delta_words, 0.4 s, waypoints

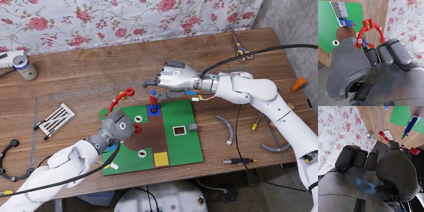R -23 736 432, -51 81 29, 70 59 -40, 40, tips -71 -140 226, -67 -191 229, -24 -140 128, -9 -151 127, 10 -155 115. L -138 819 320, -36 85 39, 53 -16 83, 17, tips -64 159 206, -63 185 207, -31 151 116, -11 156 108, 6 158 101. Camera 1037, 0 89 45, 100 0 0

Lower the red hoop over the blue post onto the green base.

R right 0 tipaway 0 open 3i500500500 L right 6 down 42 near 18 tipaway 1 cw 4 tipleft 16 close 17t500500500
